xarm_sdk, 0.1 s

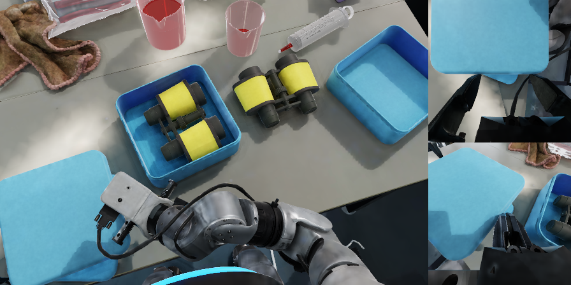R 257 108 67, 58 56 -58, 71 -70 4, 0. L 211 307 79, 5 -48 -88, -99 -15 3, 81. Camera 87 -9 667, 36 -8 -93, -23 -97 0
right.set_servo_cartesian([257.3, 107.5, 67.1, 176.4, -54.1, 48.6])
right.set_gripper_position(0)
left.set_servo_cartesian([211.4, 307.4, 78.5, 178.1, -28.6, -80.6])
left.set_gripper_position(839)

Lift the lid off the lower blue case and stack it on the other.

right.set_servo_cartesian([239.4, 137.3, 48.1, 183.0, -57.4, 46.5])
left.set_servo_cartesian([215.7, 299.1, 48.8, 180.0, -31.8, -84.2])
left.set_gripper_position(850)
